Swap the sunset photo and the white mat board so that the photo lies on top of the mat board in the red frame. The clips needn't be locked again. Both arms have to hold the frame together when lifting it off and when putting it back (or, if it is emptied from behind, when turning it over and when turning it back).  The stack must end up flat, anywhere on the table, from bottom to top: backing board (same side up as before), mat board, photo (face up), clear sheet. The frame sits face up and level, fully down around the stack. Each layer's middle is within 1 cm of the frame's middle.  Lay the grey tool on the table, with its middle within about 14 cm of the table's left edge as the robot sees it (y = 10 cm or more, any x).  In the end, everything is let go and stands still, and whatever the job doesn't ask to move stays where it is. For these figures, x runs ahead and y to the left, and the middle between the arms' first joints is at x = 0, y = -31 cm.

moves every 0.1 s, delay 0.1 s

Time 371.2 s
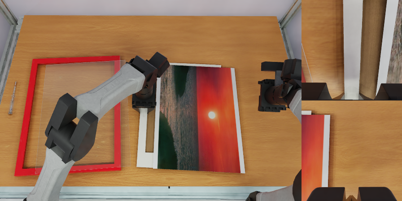C566 R594700332501592540600500496000 L495712333500599510600501496023

L500505499
L500505499
L500505499500500501514
L500505499
L500505499
L503505499499500500489
L503505499499500500489
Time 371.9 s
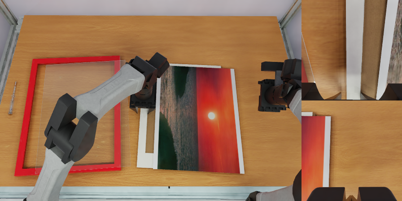C566 R594700332501592540600500496000 L494712332499599511600502495032

L501505500
L500505501
L500505501
L500505501
L500505501499500500511
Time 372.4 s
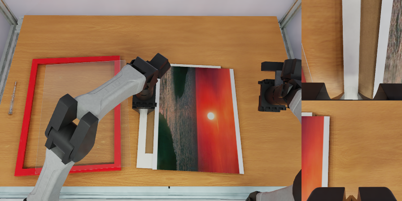C566 R594700332501592540600500496000 L495712332499599511600502495025

L500505501499500500511
L500505501499500500508
L503505501
L503505501
L503505501
L503505501
L503505501
L503505501
L503505501
L503505501
L503505501
L503505501
L503505501
L503505501
L503505501
L503505501
L503505501
L503505501
L503503501499500499492
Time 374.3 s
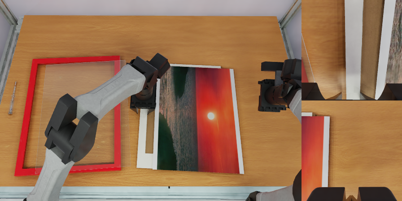C566 R594700332501592540600500496000 L494712332498599511600503495034

L503501501499500499492
L502500501499500499488
L501500502500500500495
L501501503500500500495
L501500503
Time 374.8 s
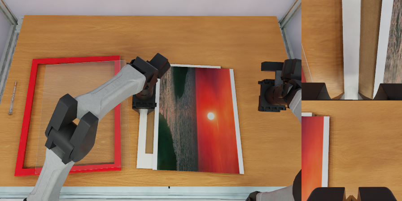C566 R594700332501592540600500496000 L495712332499599510600502495024

L501500503500500500506
L501500503501500500490
L501500503
L501500503
L500501502
L501500502
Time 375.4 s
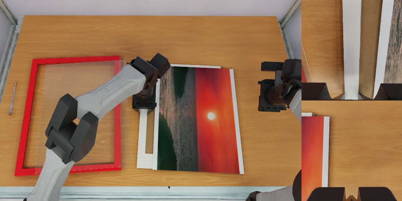C566 R594700332501592540600500496000 L495712332499599510600502495023

L500500502
L500500502
L502498503
L503496505
L502494503
L501492502
L501492502
L501492502
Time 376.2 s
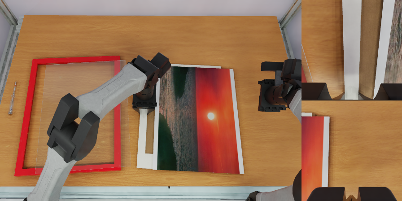C566 R594700332501592540600500496000 L494712332498600509600503495023

L501492502
L501492502
L501493502
L501493502
L501493502
L501493502
L501493502
L501493502
L501493502
L501494502
L501494502
L501494502
L501494501
L501494501
L501494502
L501495501
L501496502
L501497501
L500499501
hold
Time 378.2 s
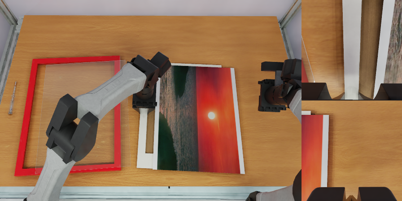C566 R594700332501592540600500496000 L495711332498600510600502495023

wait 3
L501501499
L502502497
L502503495
L503504493
L501505493
L500506495
L498506496
L498506497
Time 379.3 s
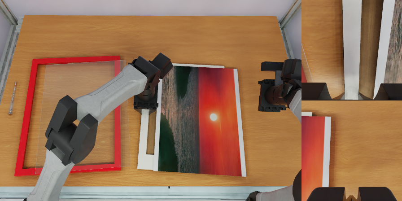C566 R594700332501592540600500496000 L496710331499599511600501494023

L498506497
L498506497
L499505498
L499504499
L500502500
L500502499
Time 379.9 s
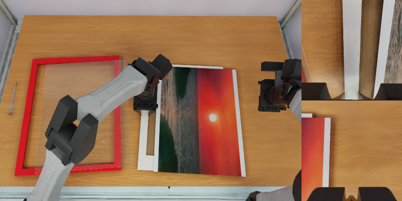C566 R594700332501592540600500496000 L496711330499599510600502494023

hold
hold
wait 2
L499504500
L499507500
L499506500
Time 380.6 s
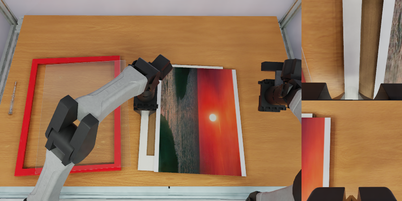C566 R594700332501592540600500496000 L496712330499599510600502495023

L499504500
L499503500
L499503500
L499503500
L499503500
L499503500
L499502500
L499502500
L499502500
L499502500
L499502500
L499502500
L499502500499501500514
L499501500
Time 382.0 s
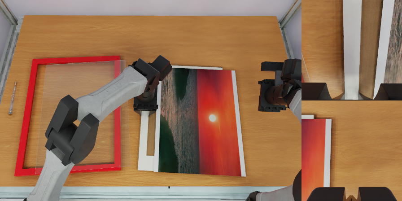C566 R594700332501592540600500496000 L496712330499599510600502495024

L499501500499501500512
L500500500
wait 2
L501494501
L502488502
R490482500500499501500 L503465504
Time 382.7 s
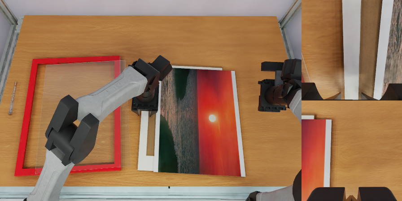C566 R594700332501592540600500496000 L495712330498600509600502494037

R481465501 L505446506
R469464506503499502500 L497450508504499496500
R460468516508499503500 L488463508505499495500
R455480511506500504500 L476472502504498496500
R467488506503501504500 L478474503504498496500
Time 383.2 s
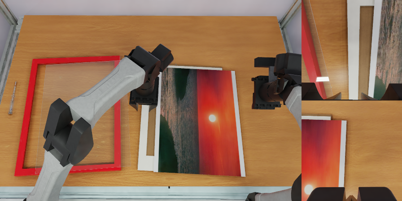C566 R584694331497593538600503499000 L494698329498600509600503494037

R466489505503502504500 L472476504505498494493
R463489505503502504500 L466482502506498493493
R455489505503501505500 L457487498504498493500
R466489505503501504500 L467487498503498495500
R466489506503502505500 L469487499504499494500
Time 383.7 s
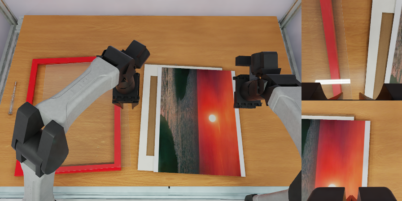C566 R569694331492593537600508501000 L480694330502599514600498498030

R463488508503502505500 L469488498505499493500
R454488508503501505500 L461488496504499493500
R465489509503501504500 L469487498504499494500
R465493508502502504500 L470488499504500494491
R462496508501502505500 L468490497505500493491
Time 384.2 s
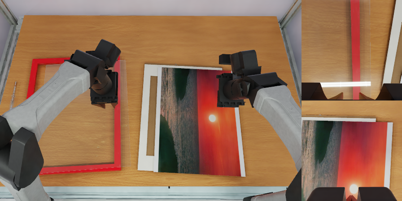C566 R555692331487592538599513503000 L466693330507598519600493502027

R453496508501501505500 L461491496505499493500
R464496508501501505500 L470490498504499494500
R464495509502502505500 L472490498504500494495
R461495509502502505500 L470491498505501493495
R452495508501500505500 L461491496505500493500
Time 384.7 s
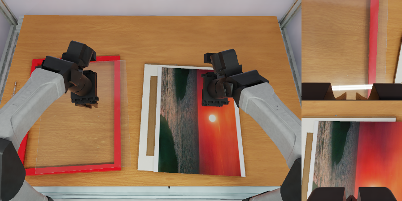C566 R542692332483591538598517503000 L453693330512597523599487505016

R462496507501501505500 L471491498505500494500
R463496507501501505500 L473491498505501494500
R460496507501502505500 L471492497505501493500
R451495507501500505500 L462492497506500493500
R462496506501501505500 L472492498506501494500
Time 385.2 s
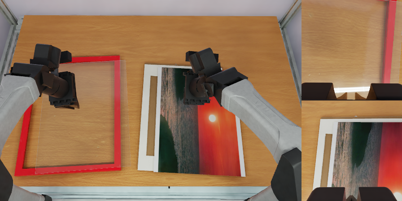C566 R527691333478590538597522505000 L438692329517595527598481508015

R463496506501501505500 L474491498506502494494
R460496507501501505500 L472492498506502494494
R450496506501500505500 L463492498507500493500
R460497504501500505500 L473492498506501495506
R462497504500501505500 L474492498506502495500
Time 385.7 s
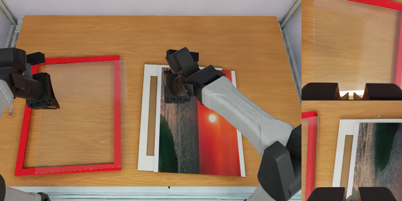C566 R512691334472589537596527507000 L423692329521592532596474511008

R460497506500501505500 L472491499507502494500
R451497506500500505500 L463492498507500493500
R461498502500500504500 L473492499506501495500
R462503501500500504500 L476498500506502495492
R462506503500501504500 L475503502506502495492
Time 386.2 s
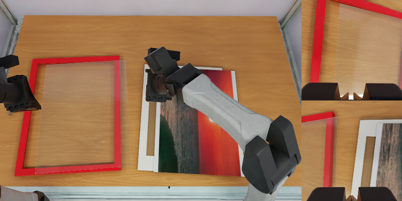C566 R497691335468587537594532508000 L410691328525589538594469512004

R459508504500500505500 L471507502505500494500
R466508501500500504500 L477507503504500495500
R478511501500501503500 L489510504504502497500
R486513502 L496511505504502498500
R490516501 L499514502502502498500
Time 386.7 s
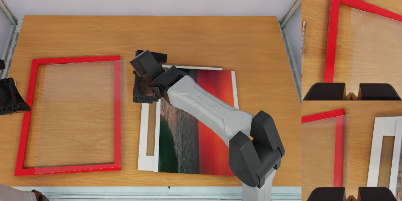C566 R487694336464585538593536508000 L401694329528586542593465510000

R494520497 L501517497499501497500
R497524494497500498500 L500516497499500497500
R498526493496500497500 L500513497
R498525493497499497500 L500512497
R497524493497499498500 L500512498
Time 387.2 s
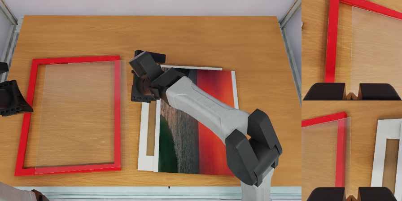C566 R485696338462584539592538508000 L401699329529586543593464509000

R498524493497499498500 L499512498
R498521492497499498500 L500510497
R498519492497499498500 L500507497
R498516492497500498500 L500504498
R498514493497500498500 L500503498
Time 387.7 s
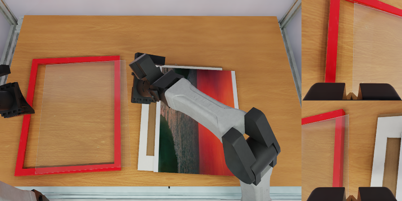C566 R485699338462584539592538508000 L401701329529586542593464509000

R498515492497499498500 L499503499
R498514492497499498500 L500503499
R498513493498499498500 L500503499
R499508496
R500502499
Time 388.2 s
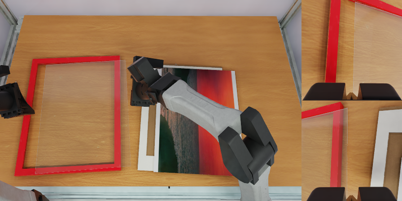C566 R485703336463585537593536508000 L401702329530585542592463509000

hold
hold
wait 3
R498505500 L499506501
R497509500 L499510502
R497513499 L500513501
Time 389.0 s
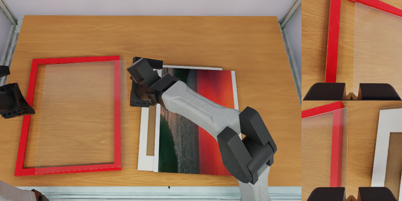C566 R484703336463585538593537508000 L401703329530585543592462509000

R498515497498501499500 L501512500
R498512497 L501507500
R498510498 L501505500
R498509498 L500506501
R498511498 L500508501
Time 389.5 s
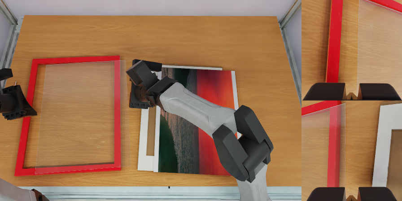C566 R484707336463585538593537507000 L401707329531585543592462509000

R499513497 L501509500
R500511497 L501506500
R500507497 L501502500
R500504498
R499503499
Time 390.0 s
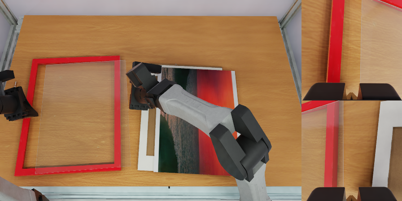C566 R484709336464585538593537507000 L401710329531585542592462509000

R499503499
R499503499
R499502499
hold
hold
hold
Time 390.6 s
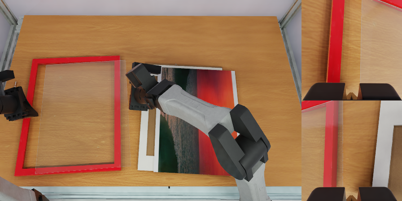C566 R484710336464586537593536507000 L401710329531585542592462509000

hold
R497499500501500500500 L503499501499501500500
R495499500502500500500 L506499501
R493498500503500501500 L507499501
R491497500503500501500 L509498500498500500500
R494498500 L508499500
R494497500502500501500 L508498499498500499500
R493496501 L508498499
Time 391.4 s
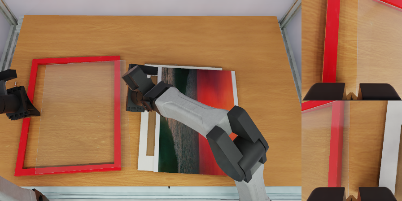C566 R481710335463584539593536508000 L403710330532585542592461509000

R493495501502499502500 L508498498
R494496500 L506498498
R495496500 L506498498
R495496500 L506498498
R495496500 L506498498
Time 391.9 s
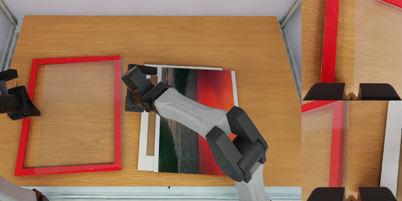C566 R480710335464584541593536509000 L403710330532585541592462509000

R496497500 L506498498
R496496499 L505498499
R496497499 L505497499
R496497499 L505497500
R496497499 L505497500
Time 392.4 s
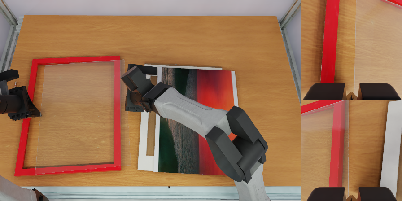C566 R480710336464584541593536509000 L403710329530586540592463510000

R496497499 L504496500
R496497499 L504496501
R496497499 L503497502
R496497499 L503497502
R496497499 L503497502
R497497499 L503498501
R497497499 L503498502
R497497499 L503498502
R497497499 L503498501
R497497499 L503498502
R497497499 L503498502
R497497499 L503499502
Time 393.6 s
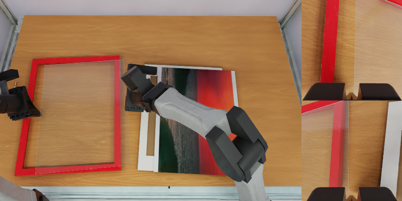C566 R480710336464583541593536509000 L403710329530586540592463510000

R497497499 L503499501
R497498499 L503499501
R497498499 L503499501
R497498499 L503499501
R497498499 L502499501
R492497498500498503500 L507499500500501497500
R487495496499497505500 L512499499499502495500
R487491497500497505500 L511496500501502496500
R486485498501497506500 L510492502502502497500
R485482498501497507500 L510489503503502497500
R485479498502497507500 L509489503503502497500
R485476498502498508500 L509489503504502497500
R485473498503498508500 L509489504504502497500
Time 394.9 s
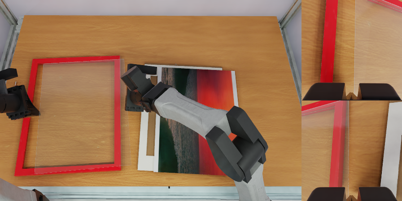C566 R480710336463583541593536510000 L403707329529586542593464510000

R488476498502498507500 L507492503503501498500
R490478498502498506500 L506497502
R491479498502498505500 L505500501500501498500
R491479498502498505500 L506501500
R491479498502498506500 L505501501
R491479498502498506500 L505501501
R491479498502498505500 L505501501
R491479498502498505500 L505501501
R491479498502499506500 L505501501
R491479498502499506500 L505501501
R491479498502498506500 L505501501
R491479498502499505500 L505501501
R491479498502498506500 L505501501
R491479498502499506500 L505501501
R491479498502499505500 L505501501
R491479498502498505500 L505501501
R500500500500500500500 L500500500500500500500
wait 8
R494485499501499503500 L505498500500501498500
R489471498502498506500 L509496500500501496500
R485462498503498508500 L512494500500502495500
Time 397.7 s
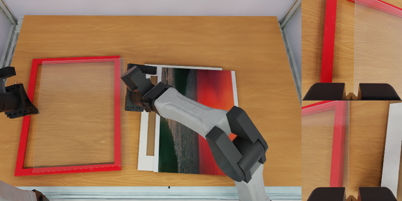C566 R480710336463583541593536510000 L404705330529585544593464509000

R484451499503498508500 L510487501501502495500
R484441500504498509500 L509479503502502496500
R488435501505498510500 L512473506503502497500
R492435502506498511500 L517470507504502497500
R502443502505498510500 L527476506503502497500
